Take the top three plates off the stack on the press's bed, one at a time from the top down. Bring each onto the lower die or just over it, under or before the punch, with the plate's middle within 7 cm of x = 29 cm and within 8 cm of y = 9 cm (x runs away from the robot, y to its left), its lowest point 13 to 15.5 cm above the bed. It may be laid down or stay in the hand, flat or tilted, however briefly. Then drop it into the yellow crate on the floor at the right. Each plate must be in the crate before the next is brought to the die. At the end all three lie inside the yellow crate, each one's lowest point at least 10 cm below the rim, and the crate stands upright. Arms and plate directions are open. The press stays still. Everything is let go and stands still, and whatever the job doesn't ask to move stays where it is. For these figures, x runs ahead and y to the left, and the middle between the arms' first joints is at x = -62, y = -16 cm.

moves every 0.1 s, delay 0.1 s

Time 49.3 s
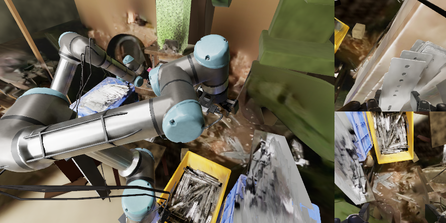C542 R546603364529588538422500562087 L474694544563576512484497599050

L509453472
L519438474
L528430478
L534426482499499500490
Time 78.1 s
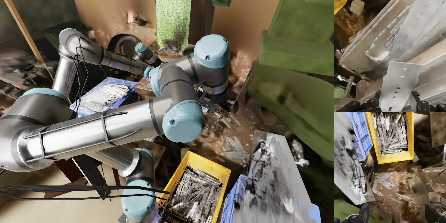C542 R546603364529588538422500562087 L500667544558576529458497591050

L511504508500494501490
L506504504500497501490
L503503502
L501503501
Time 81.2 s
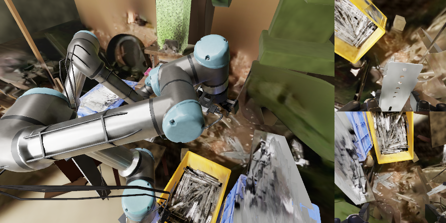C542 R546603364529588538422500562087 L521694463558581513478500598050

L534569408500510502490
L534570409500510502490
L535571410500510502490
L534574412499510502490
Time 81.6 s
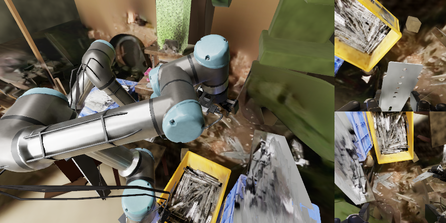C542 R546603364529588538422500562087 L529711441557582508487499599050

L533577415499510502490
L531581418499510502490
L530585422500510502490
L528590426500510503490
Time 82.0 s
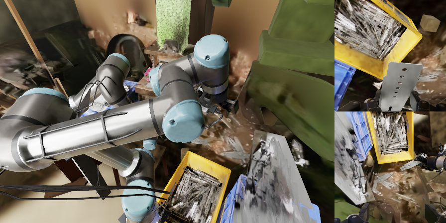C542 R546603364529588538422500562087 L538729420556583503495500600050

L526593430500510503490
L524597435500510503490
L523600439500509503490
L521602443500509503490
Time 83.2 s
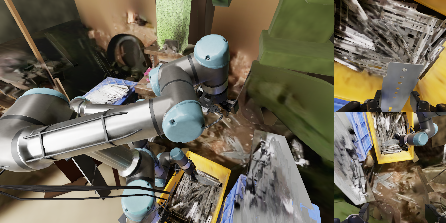C542 R546603364529588538422500562087 L552788384550586493515500599050

L500503497500501500514
L500501499500500500510
hold
hold
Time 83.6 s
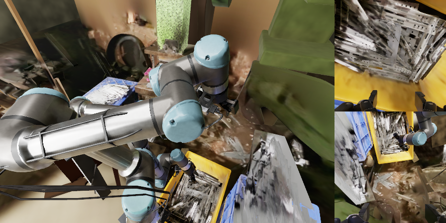C542 R546603364529588538422500562087 L552790383550587492515500599064

hold
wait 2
L498496503
L496491506
L491478515501498499500
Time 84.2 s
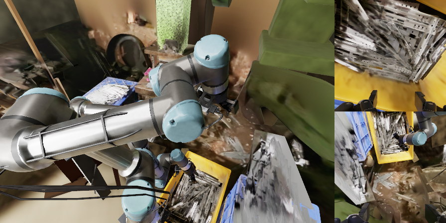C542 R546603364529588538422500562087 L552790383549587492515500599063

L488464523501496499500
L482445535501494498500
L477431545502492497500
L472420554502491497500
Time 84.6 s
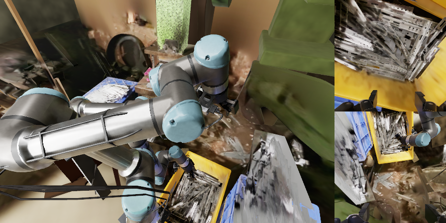C542 R546603364529588538422500562087 L549783388550586494513499599063

L468413559502491497500
L465412564502490497500
L462412568502490496500
L460415572502490496500
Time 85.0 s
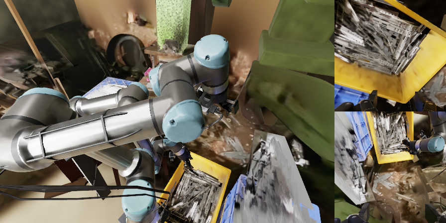C542 R546603364529588538422500562087 L542763402552585500505497600063

L458418575502490496500
L456422579502491497500
L454426581502491497500
L452432585502491497500
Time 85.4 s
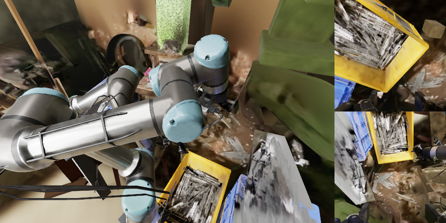C542 R546603364529588538422500562087 L532744419555583505497496600063

L450436587502491497500
L449441589502492497500
L448445591502492497500
L447448592502492497500
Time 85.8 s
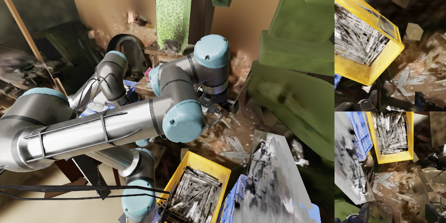C542 R546603364529588538422500562087 L521728440556582511489494599063

L446449593502492497500
L446450593502492497500
L446451593502492497500
L446451593502492497500
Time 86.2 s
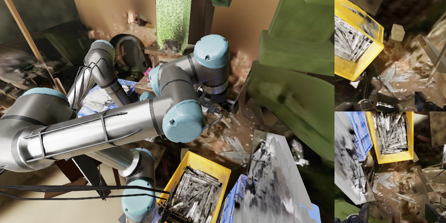C542 R546603364529588538422500562087 L508716462557580516482493598063

L445452594502492497500
L445452594501492497500
L445452594501493498500
L445453594501493498500
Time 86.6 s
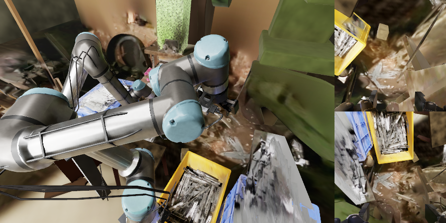C542 R546603364529588538422500562087 L496705485558579521475492597063

L446454595502493498500
L446460597502493498500
L446467599502494498500
L448478601501495498500
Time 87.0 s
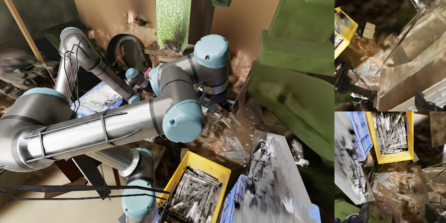C542 R546603364529588538422500562087 L483695508558578525470492595063

L449488601501496498500
L454498592
L459506583
L469507564
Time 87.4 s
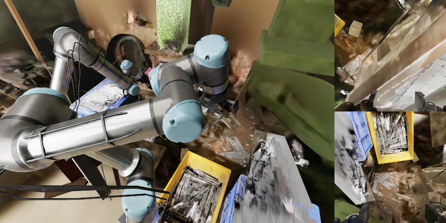C542 R546603364529588538422500562087 L471691531558577528466492594063

L476508549
L485505531
L491503519
L495502510
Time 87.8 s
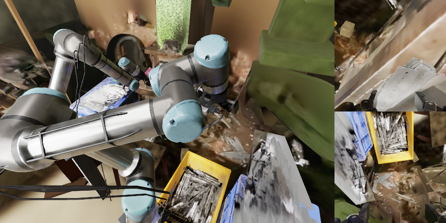C542 R546603364529588538422500562087 L465692544558576529465491593063

L497501505
L498501502
hold
hold
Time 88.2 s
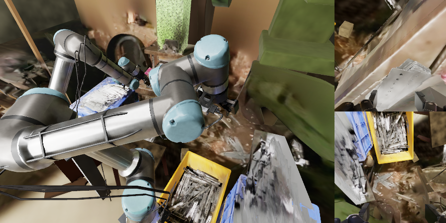C542 R546603364529588538422500562087 L464693546558576529465491593063

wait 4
L500504501
L500508502
L500513503
L500515504
L500515503
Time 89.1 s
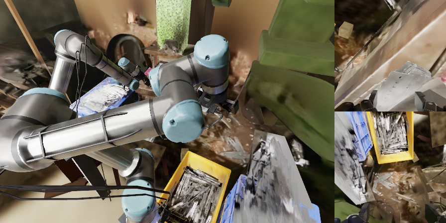C542 R546603364529588538422500562087 L464695546558576528465492593063

L500513503
L500510502
L500507501
L500505504
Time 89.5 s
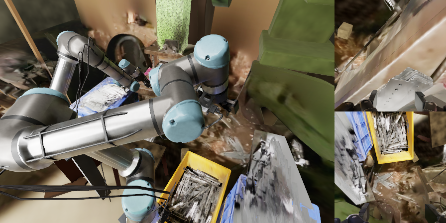C542 R546603364529588538422500562087 L464698547558576528465492593063

L500503506
L500501510
L499500512
L499500514
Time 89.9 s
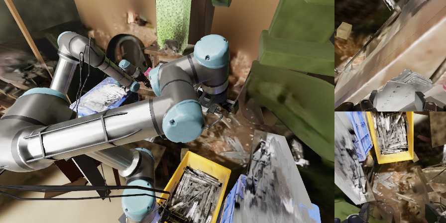C542 R546603364529588538422500562087 L464699548558576528465491593063

L499500515
L499500515
L499500514
L499500511
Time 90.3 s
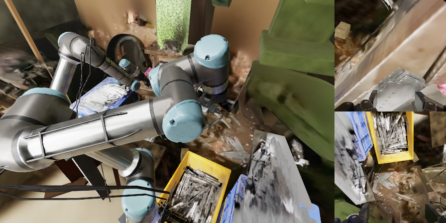C542 R546603364529588538422500562087 L463699551558576528465491593063

L500500509
L500500506
L500500504
hold
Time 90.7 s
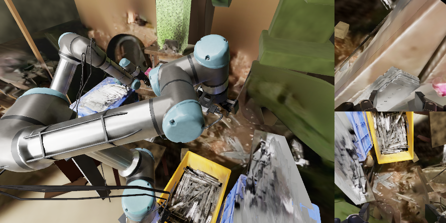C542 R546603364529588538422500562087 L463699554558576528465491593063

hold
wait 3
L499496497
L498492494
L495480486500500500524
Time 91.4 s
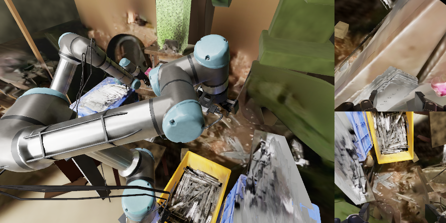C542 R546603364529588538422500562087 L463699554558576528465491593063

L492469478500500500524
L487458465500500500524
L483450455500500500524
L481450451500500500513
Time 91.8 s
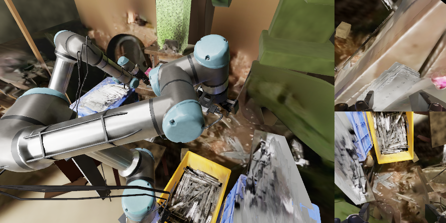C542 R546603364529588538422500562087 L461693550558576528465492593081

L481452451
L484461459
L488470468
L492480478
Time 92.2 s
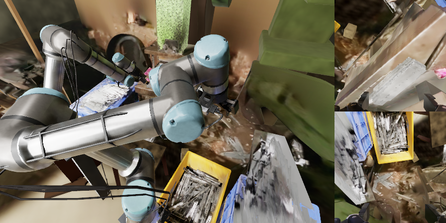C542 R546603364529588538422500562087 L457681539558576528466492593087

L495488487
L497493492
L499496496
L499498497
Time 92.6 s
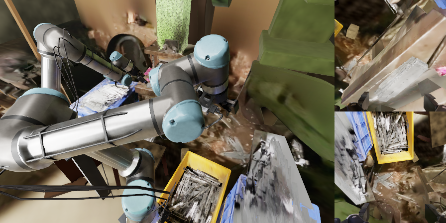C542 R546603364529588538422500562087 L456678535558576528466492593087

L500499498
hold
hold
hold
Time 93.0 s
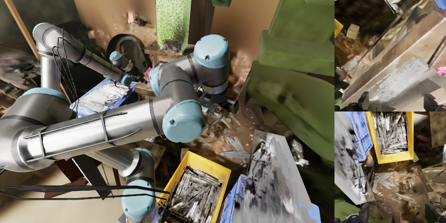C542 R546603364529588538422500562087 L455678534558576528466492593087

hold
hold
hold
hold
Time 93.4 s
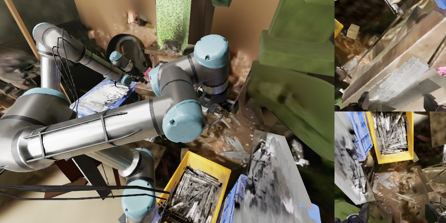C542 R546603364529588538422500562087 L455678534558576528465492593087

hold
hold
hold
hold
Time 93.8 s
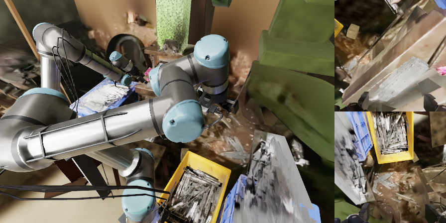C542 R546603364529588538422500562087 L456678534558576528465491593087

hold
hold
hold
hold
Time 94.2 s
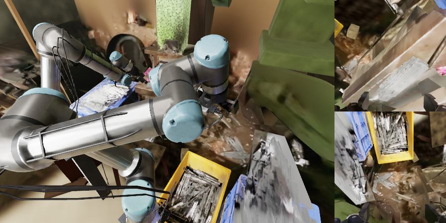C542 R546603364529588538422500562087 L456678534558576528465491593087

done
